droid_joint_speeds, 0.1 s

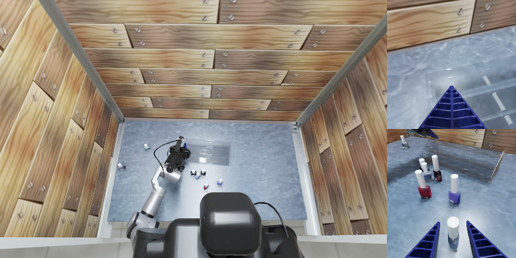R joints 39 -35 28 -127 -8 3 -92, 228 -123 74, 79 45 -40, 50 -87 0, 42. L joints -22 22 -18 -92 13 39 77, 546 126 86, 81 -27 -51, -32 -95 0, 0. Camera 34 55 1302, 45 1 -89, -1 -100 -2

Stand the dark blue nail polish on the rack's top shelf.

[-0.07, -0.06, 0.02, -0.01, -0.02, 0.08, 0.02, 0.94, -0.02, -0.01, 0.00, 0.02, -0.01, 0.00, 0.00, 1.00]
